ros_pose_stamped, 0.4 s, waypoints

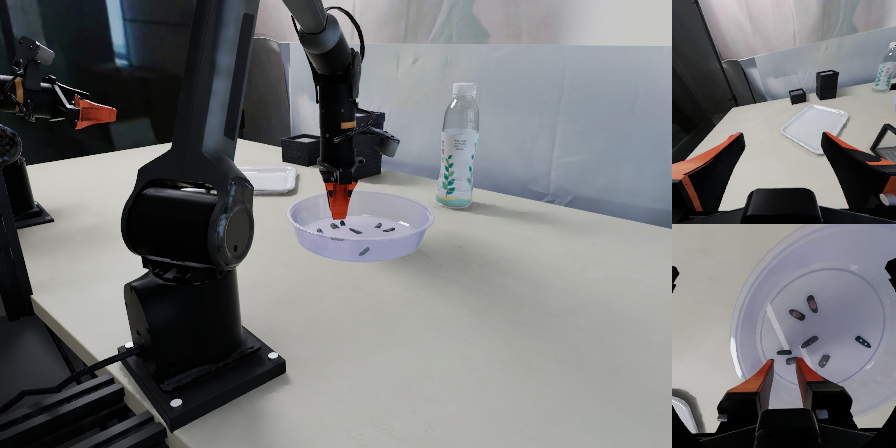R 361 -139 34, -1 0 -100, -65 -76 1, 32. L 170 294 177, 98 3 -21, -1 -98 -17, 100. Camera -194 -637 289, 69 63 -36, 67 -74 0
right_pose: {position: {x: 0.3614, y: -0.1388, z: 0.0338}, orientation: {x: 0.939, y: -0.345, z: -0.003, w: 0.003}}
right_gripper: {position: 0.0324}
left_pose: {position: {x: 0.1701, y: 0.2937, z: 0.1766}, orientation: {x: -0.775, y: 0.058, z: -0.625, w: 0.066}}
left_gripper: {position: 0.0998}

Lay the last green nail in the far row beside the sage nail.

right_pose: {position: {x: 0.3691, y: -0.1430, z: 0.0213}, orientation: {x: 0.938, y: -0.347, z: 0.002, w: -0.002}}
right_gripper: {position: 0.0332}
left_pose: {position: {x: 0.1701, y: 0.2936, z: 0.1766}, orientation: {x: -0.775, y: 0.058, z: -0.625, w: 0.066}}
